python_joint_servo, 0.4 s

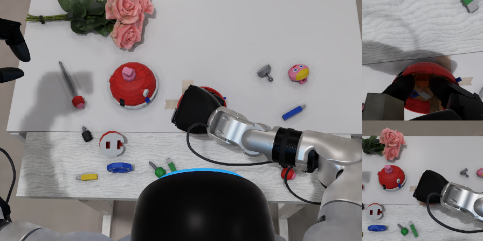R joints -64 -30 84 6 -55 13 8, 298 4 46, 26 -14 -96, 23 97 -8, 19, tips -8 64 126, -12 91 123, -48 36 55. L joints -37 70 18 20 -5 -15 -55, 301 274 308, -4 -61 -79, 89 -38 24, 12, tips 16 75 122, 16 93 127, 51 47 52. Camera -1 2 845, 35 5 -93, -1 -100 -6
right.servo_j([-1.113, -0.522, 1.464, 0.106, -0.952, 0.220, 0.132])
right.gripper.move(0.019)
right.move_thumb(-0.008, 0.064, 0.126)
right.move_index(-0.012, 0.091, 0.123)
right.move_middle(-0.048, 0.036, 0.055)
left.servo_j([-0.639, 1.220, 0.309, 0.356, -0.093, -0.254, -0.954])
left.gripper.move(0.012)
left.move_thumb(0.016, 0.075, 0.122)
left.move_index(0.016, 0.093, 0.127)
left.move_middle(0.051, 0.047, 0.052)

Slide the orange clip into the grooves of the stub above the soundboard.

right.servo_j([-1.143, -0.561, 1.439, -0.012, -0.942, 0.236, 0.221])
right.gripper.move(0.026)
left.gripper.move(0.015)
left.move_thumb(0.016, 0.076, 0.121)
left.move_index(0.016, 0.093, 0.126)
